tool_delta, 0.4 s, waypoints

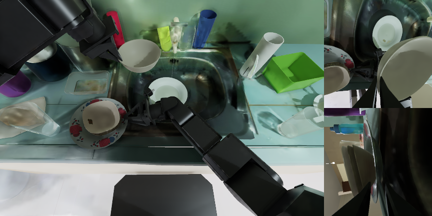R -120 486 230, -96 23 -15, 22 97 3, 23. L -124 298 336, 35 93 13, 87 -37 33, 4. Base. Camera 511, 1 87 49, 100 -1 0

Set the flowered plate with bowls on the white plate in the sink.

R499501505499500500493 L500500500500500500496 B500500500
